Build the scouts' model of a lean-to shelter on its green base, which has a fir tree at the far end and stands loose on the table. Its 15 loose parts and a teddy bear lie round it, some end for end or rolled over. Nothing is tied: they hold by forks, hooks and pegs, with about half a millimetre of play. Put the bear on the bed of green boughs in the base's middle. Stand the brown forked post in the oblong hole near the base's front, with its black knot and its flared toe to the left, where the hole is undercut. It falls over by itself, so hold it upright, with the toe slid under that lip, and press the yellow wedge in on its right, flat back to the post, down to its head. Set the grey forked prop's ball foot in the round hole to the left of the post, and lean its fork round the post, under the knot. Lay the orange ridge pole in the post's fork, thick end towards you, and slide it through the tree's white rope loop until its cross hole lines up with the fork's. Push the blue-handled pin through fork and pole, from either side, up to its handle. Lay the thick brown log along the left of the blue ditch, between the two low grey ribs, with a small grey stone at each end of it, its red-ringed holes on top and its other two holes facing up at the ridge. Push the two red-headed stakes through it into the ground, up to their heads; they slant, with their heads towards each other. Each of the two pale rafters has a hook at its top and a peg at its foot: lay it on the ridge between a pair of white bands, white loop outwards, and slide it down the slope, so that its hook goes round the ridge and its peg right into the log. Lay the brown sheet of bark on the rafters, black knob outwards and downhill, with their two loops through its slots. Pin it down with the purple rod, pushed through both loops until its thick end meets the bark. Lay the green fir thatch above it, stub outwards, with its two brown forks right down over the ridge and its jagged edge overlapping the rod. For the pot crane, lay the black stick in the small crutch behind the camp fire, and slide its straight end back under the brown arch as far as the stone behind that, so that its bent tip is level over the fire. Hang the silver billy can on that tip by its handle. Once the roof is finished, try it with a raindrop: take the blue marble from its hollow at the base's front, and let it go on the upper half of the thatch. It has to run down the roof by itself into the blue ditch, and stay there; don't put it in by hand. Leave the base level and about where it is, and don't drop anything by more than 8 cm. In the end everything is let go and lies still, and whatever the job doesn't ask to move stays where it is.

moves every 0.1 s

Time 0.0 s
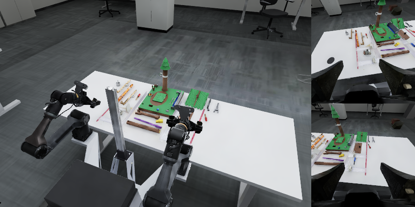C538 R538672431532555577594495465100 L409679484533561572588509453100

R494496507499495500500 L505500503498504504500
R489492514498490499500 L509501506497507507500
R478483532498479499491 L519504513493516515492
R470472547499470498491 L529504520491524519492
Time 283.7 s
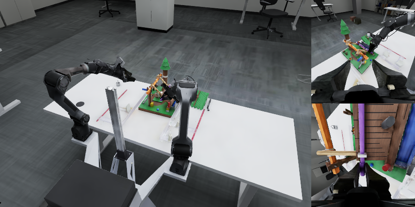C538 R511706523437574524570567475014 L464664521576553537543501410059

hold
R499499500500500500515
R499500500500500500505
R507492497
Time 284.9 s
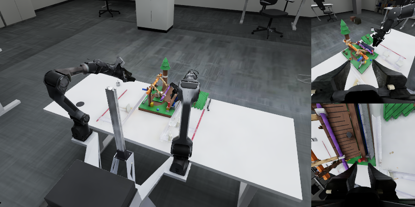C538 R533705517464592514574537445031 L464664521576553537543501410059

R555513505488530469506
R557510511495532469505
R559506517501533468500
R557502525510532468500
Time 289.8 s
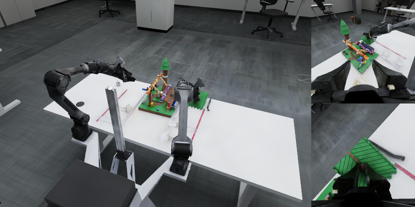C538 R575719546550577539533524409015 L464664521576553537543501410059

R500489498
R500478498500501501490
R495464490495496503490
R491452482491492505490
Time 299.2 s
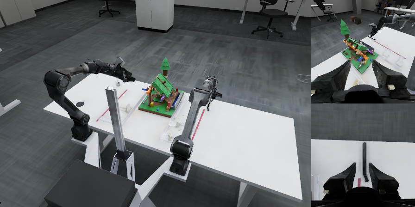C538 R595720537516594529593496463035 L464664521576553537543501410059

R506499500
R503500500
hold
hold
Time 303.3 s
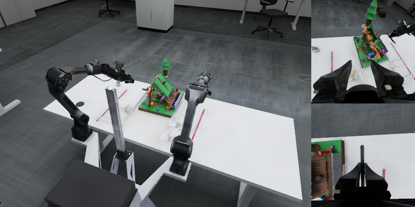C538 R569711538493592537591521465009 L459676529552567553581482444051

R424461487509498519492 L523494515497480480500
R426462481509499519492 L538493503495486474495
R428463477508500519492 L548495493492492470500
R430465470508501519492 L558502474486500466494
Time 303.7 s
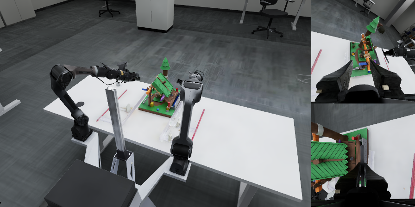C538 R544699530473585544584544467009 L472674529560555558580456460045

R432466466507502519492 L554506469486502469500
R455476477506501512492 L544508469485506475500
R459478474505502513492 L542512460481509474500
R456479466504504515492 L547518446475512471500
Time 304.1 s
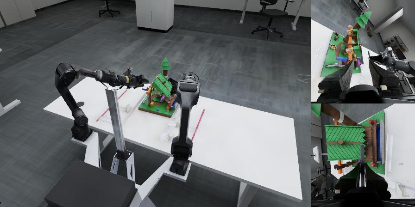C538 R526692520460577549574559467009 L487676519577544547561427468041

R455481460503505516492 L544521438471512468493
R458482461503504515492 L536519440470509467493
R471487471503503511492 L522513451473505469493
R480491479503503508492 L512508460476502472500
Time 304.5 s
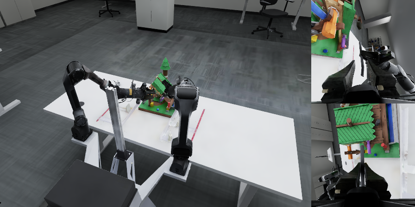C538 R513687507451569552561571464009 L498683500593526527530405491033

R490494490503502504492 L504503473482500479500
R496495497 L500501482487499484500
R499496501 L499500491493499490500
R500497501 L499500495496499495500
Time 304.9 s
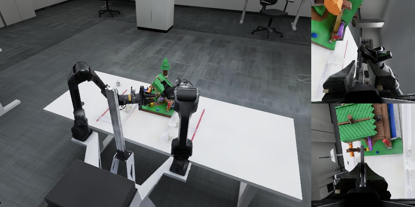C538 R511687505450567554558573463009 L499683494596514525513401505032

R500497501 L499501497
R500497501 L499502498
R500498501 L499502498
R500498501 L499502498
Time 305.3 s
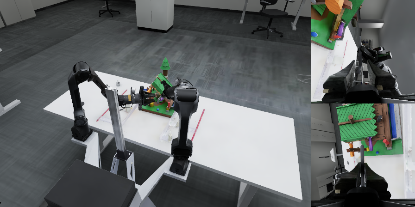C538 R511686505450567554559573465009 L498682494596514526513401506032

R500498501 L499502498
hold
hold
hold
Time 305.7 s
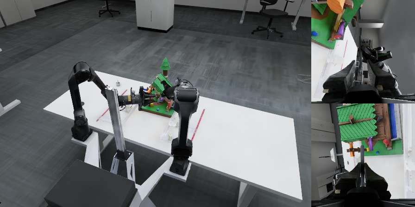C538 R511686505450567554559573465009 L498683493596514525512401506032

hold
L508501502
L514502503
L518500504501500500500
L517498504
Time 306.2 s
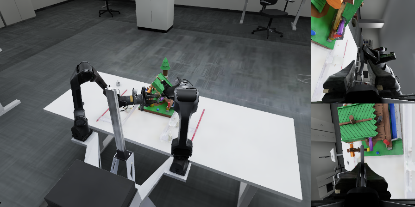C538 R511686505450567555559573465009 L502684494596514525512401507032

L515499504
L512500504
L511501503
L511500503
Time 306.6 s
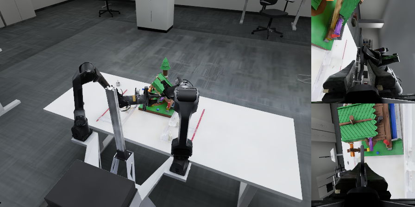C538 R511686505450567555559573465009 L505684495596514525512401507032

L510500502
L510499503
L507499502501500501486
L505499502501500501486
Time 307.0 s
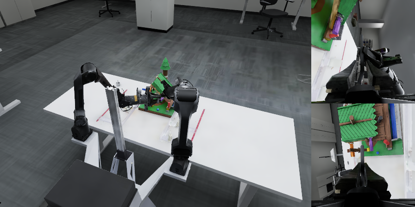C538 R511686505450567555559573465009 L507685495596514525512401507022

L503499501501500501492
L503499501
L502499501
L502499501
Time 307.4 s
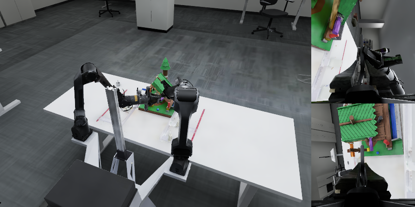C538 R511686505450567555559573465009 L507685495596514525513401507018

L502499501501501501483
L501499501501500501483
L500501500500500501492
L500501501500500501492
L500501500500500501492
hold
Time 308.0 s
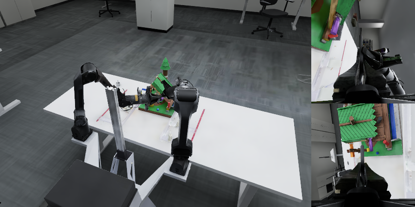C538 R511686505450567555559573465009 L508684495596514526513401506009

hold
hold
hold
R499500500500499499518
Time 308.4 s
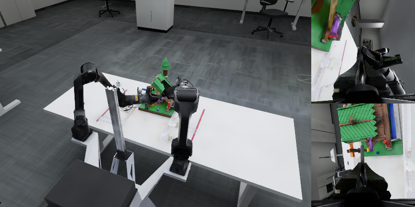C538 R512686505450567555559573465011 L508684495596514526513401506009

R499500500500499499518
R506494494499500499514
R512489488 L500497500
R517482482501498498500 L500496500
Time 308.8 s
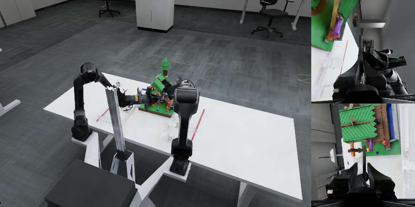C538 R513683504451567555560572465026 L508685495595516526515401506009

R520478479503497496500 L500497500
R516479483509493489507 L500497500
R512483488515490483507 L500497500
R510486492520486476511 L493492508502497501492
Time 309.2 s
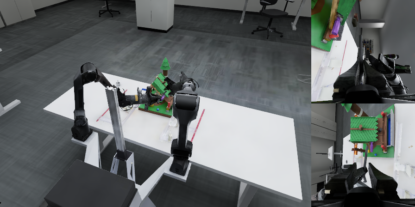C538 R518674499454566560571568480034 L508684495596515526514401506009

R510487493522485472508 L486487517504494504492
R509486494524485470511 L468475526507488510492
R507485494524485468508 L451468535508483515492
R508486493524486467511 L441473539506482521492
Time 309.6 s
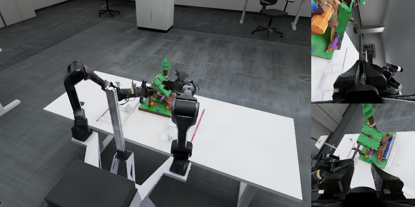C538 R520668497463561570590542511048 L498674504590520538522402500009

R509486493523488467507 L438482540503483525492
R510489493519491470508 L447499543498487531492
R513490494516493474505 L457508545494491533492
R512494496511496481505 L470513542492495530492
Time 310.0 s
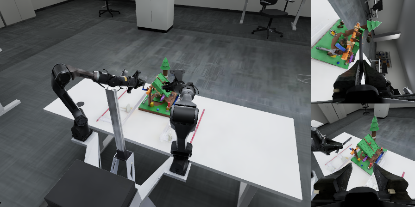C538 R522663495473555579596506528058 L482672519572546551550414507009

R512497497508498486500 L478516537491499527492
R509501498504500492500 L487519540488505525492
R507503499501501496500 L492522545484509523492
R505504500 L505527553483515519492
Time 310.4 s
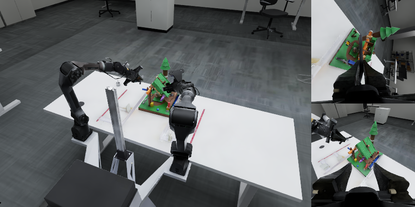C538 R524661495476552582595496531060 L478677536558570542572432514009

R504504500 L516531558483519514492
R504504500 L529539555485520507492
R504504500 L535545550488519502492
R504504499 L535545535491517499492
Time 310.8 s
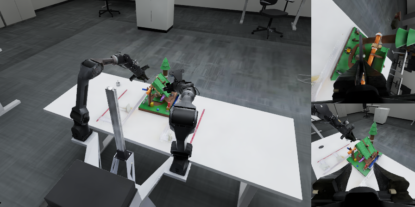C538 R524662495477553582595495530060 L486691556557579520580440510009

R503503499 L533542523493516498492
R501502500 L520533512495510498492
L509526506497506498492
L500515503498502499492
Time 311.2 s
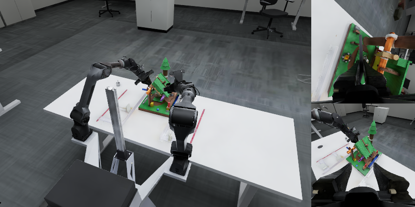C538 R525662495477553582595495529060 L492704561559580510580440505009

L498507503
L499502502
hold
hold
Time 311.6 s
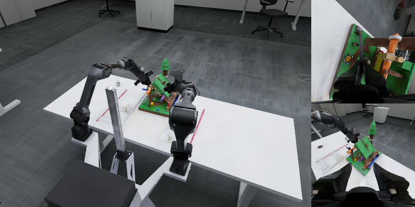C538 R525662495477553582595495529060 L491705562559580510580440505009

hold
L501498499
hold
hold
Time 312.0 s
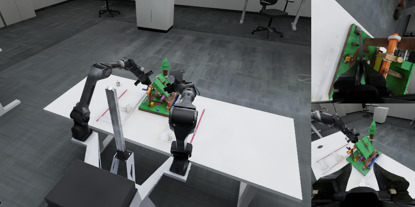C538 R525662495477553582595495529060 L491705562560579510579439505009

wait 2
L500502498
L501505498499501499492
L500505498
L500505498
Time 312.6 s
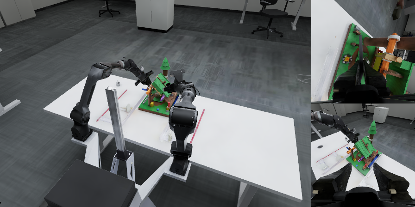C538 R525662495477553582595495529060 L492705562561578510578438504009

L499504498
L499504498
L499507498
L499510498
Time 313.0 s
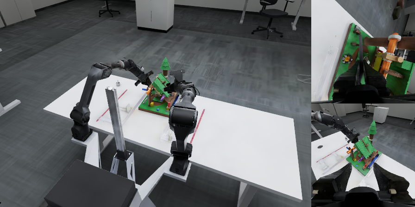C538 R525662495477553582595495529060 L492706561561578509579438504009

L500512498
L500512499
L501512499
L502511499500500501492
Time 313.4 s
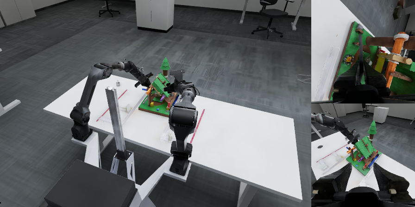C538 R525662495477553582595495529060 L492709561561579509579438505009

L502509498
L501506498
L501503498
L501501499
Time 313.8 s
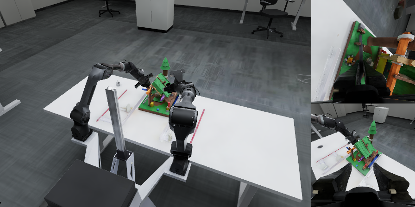C538 R525662495477553582595495529060 L491710561561579509579439505009

L502503502501501500492
L503504505502500500492
L503505508
L504505510502500499492
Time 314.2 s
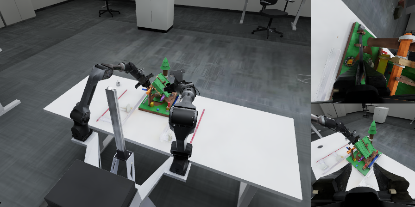C538 R525662495477553582595495529060 L492711562561579509579439504009

L503504508
L503504507502500499492
L503504507
L503503507
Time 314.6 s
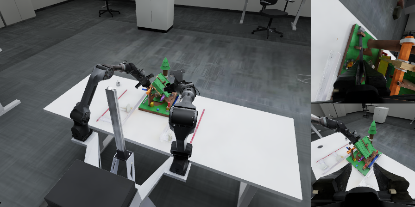C538 R525662495477553582595495529060 L492712564561578510578438503009

L504503508503499499492
L505504510504500499492
L505505511505500499492
L504504511505500499492
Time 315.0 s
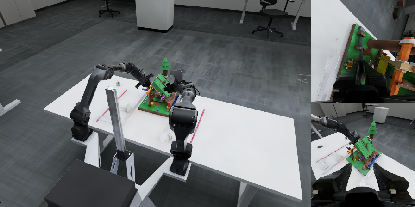C538 R525662495477553582595495529060 L492712564562578509578438504009

L504504511505499499492
L503504512506499500492
L503505512506499500492
L503505512506499500492
L503504512506499500492
L503504512506499500492
L503504512506499500492
L503504512506499500492
L503504512506499500492
L503504512506499500492
L503504512506499500492
L503504512506499500492
L502503509504500500492
L501503506503500500492
L501502503502500500492
L501502501501500501492
L501502501
L501502502
L501502502
L501502502
L501502502
L500502502
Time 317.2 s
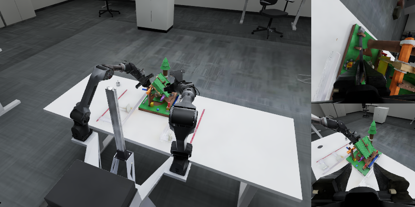C538 R525662495477553582595495529060 L493712564562578509578437504009

L500501502
hold
hold
hold
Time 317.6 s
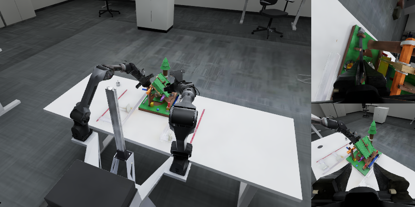C538 R525662495477553582595495529060 L493713565562578510578438504009

hold
L501501499502501499492
L502502499504501499492
L502503501504500500492
L501503502
L500502503
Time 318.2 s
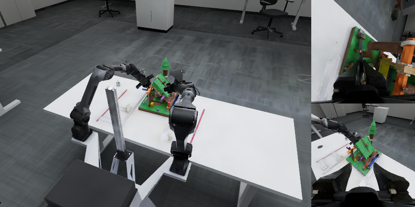C538 R525662495477553582595495529060 L493714566562578513578438501009

L500502504
L500501503
hold
hold
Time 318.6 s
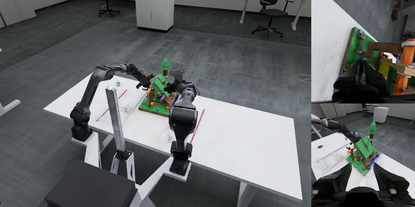C538 R525662495477553582595495529060 L493714566562578513578438501009

hold
L502500499500500500518
L502499497500501500518
L493490496500500500513
L483480497
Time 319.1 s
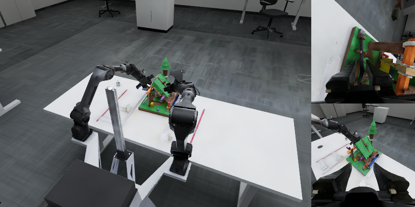C538 R525662495477553582595495529060 L493714566562578512578438501026

L474475493499500503500
L466473493498499506500
L456488494496495517507
L449503495494491526507
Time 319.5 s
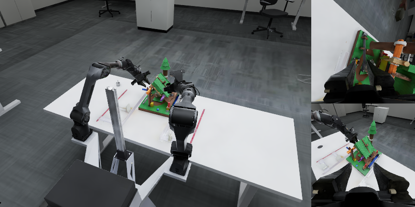C538 R525662495477553582595495529060 L483708565553584513584446504030

L436511504495483534509
L428509513499477537506
L424504522506472536508
L423503528511470535506
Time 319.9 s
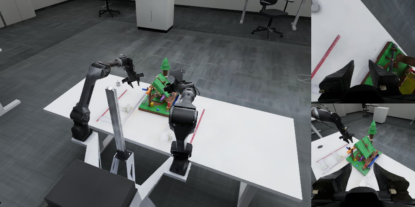C538 R525662495477553582595495529060 L460712570511597521595483527041

L427504532517470532508
L429506536521471531506
L437510538527475527509
L444514538530480525506
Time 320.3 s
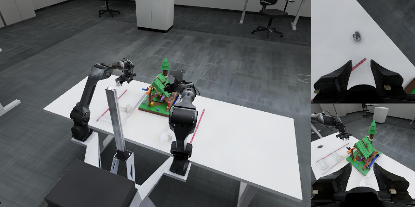C538 R525662495477553582595495529060 L438715583470586542584504554052

L461514535529489519507
L476512532527495514500
L484511526518499508500
L486511522511500504500
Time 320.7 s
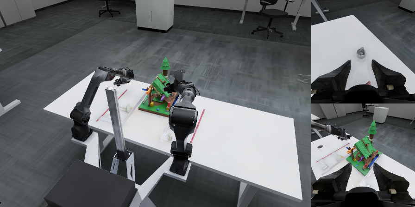C538 R525662495477553582595495529060 L430721594455567560580500559057

L489508514505500502500
L490505509
L493499506
L496497504
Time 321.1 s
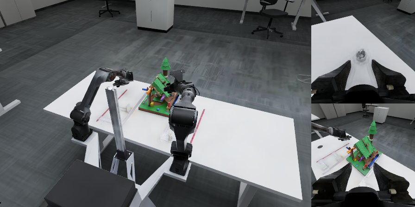C538 R525662495477553582595495529060 L428724596455565561581500559057

L498496502
L497496502
L497497501
L497497501
L498497501
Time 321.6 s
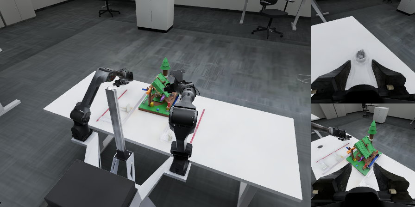C538 R525662495477553582595495529060 L428724596455564562581500559057

L498497501
L498498500
L499498500
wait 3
L496504505
L494508509500499500500
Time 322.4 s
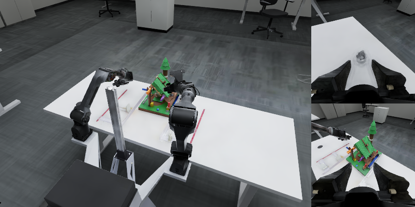C538 R525662495477553582595495529060 L427723597454564562580500560057

L492510512
L493512510499499500500
L495512508
L496511507
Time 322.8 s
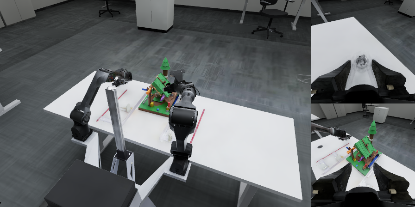C538 R525662495477553582595495529060 L424725601453564561579499561057

L497511506
L497511506
L498511505
L498510505
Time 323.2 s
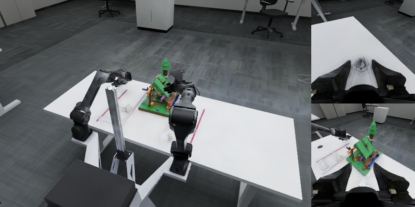C538 R525662495477553582595495529060 L423727603453564561579499561057

L500509503499501500482
L501507501499501500482
L501506500499500500490
L501505500
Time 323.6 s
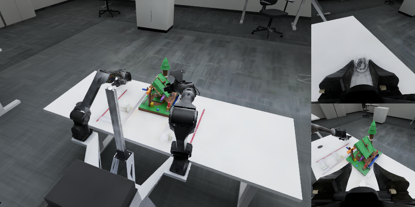C538 R525662495477553582595495529060 L423728603453564561579499561040

L501505500
L501505499
L501505499499500500460
L501503499499500500460
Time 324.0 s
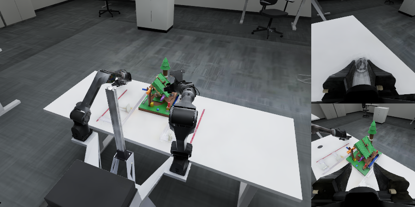C538 R525662495477553582595495529060 L423729603453564561579500561032

L501502499499500500469
L501502499499500500469
L500502499499500500469
hold
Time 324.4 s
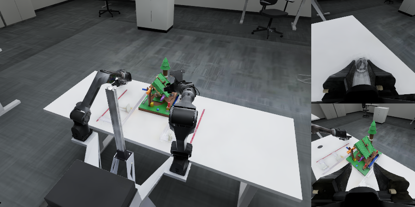C538 R525662495477553582595495529060 L423729604453564561579500561032

hold
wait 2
L500490498
L500479497
L510471486497503500490
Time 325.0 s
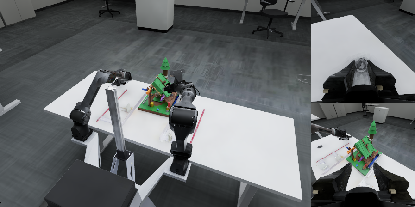C538 R525662495477553582595495529060 L423727603454565560579501561032

L519464477496506501490
L530465458493511503490
L541470442490516504490
L538476432489518505490
